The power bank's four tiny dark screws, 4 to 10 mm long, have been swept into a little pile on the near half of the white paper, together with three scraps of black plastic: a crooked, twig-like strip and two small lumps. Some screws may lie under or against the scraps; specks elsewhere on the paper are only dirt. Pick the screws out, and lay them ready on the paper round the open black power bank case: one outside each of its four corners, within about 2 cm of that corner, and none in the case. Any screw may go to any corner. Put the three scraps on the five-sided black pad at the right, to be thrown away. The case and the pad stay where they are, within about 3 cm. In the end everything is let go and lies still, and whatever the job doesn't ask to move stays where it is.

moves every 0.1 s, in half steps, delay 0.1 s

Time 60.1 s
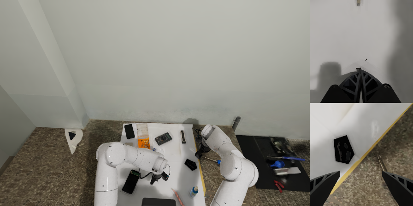C546 R589767379500600500575499566079e587663312 L509795349500600499450499413003e454673334

L502472504
L502488504
hold
hold
L485498517502500500500e492496497
L442500556504502498500e467488492
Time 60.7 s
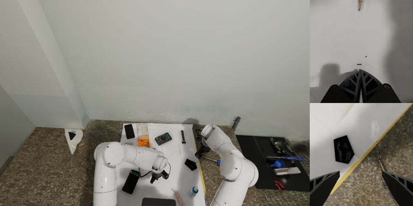C546 R589767379500600500575499566079e587663312 L509791349500600500450500414003e453670333

L378500593506502498500e437482482
L325498603506502502500e414480474
L303496578500504504500e410482468
L323496543496504504500e424488469
L377496521e448492476
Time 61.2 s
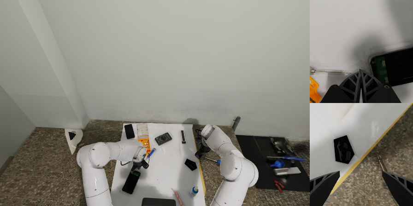C546 R589767379500600500575499566079e587663312 L474791367501600501444501417003e438667328

L448498508e477496490
L488498503
hold
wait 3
L500510500
L498520498
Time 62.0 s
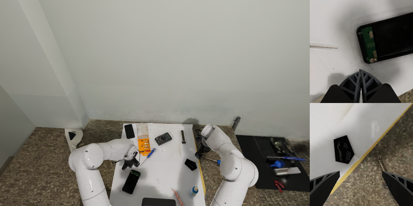C546 R589767379500600500575499566079e587663312 L463791369500600501444500417003e432666326

L498524496
L496522496
L498520498
L498520498
L498514500
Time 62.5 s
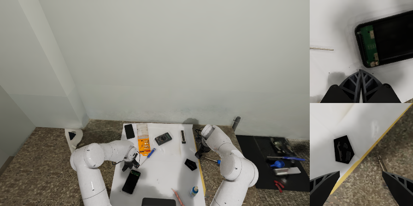C546 R589767379500600500575499566079e587663312 L463796369500600501444501417003e432668327

L498508500
L498504500
L500504500498500500514
L500502500498500500509
hold
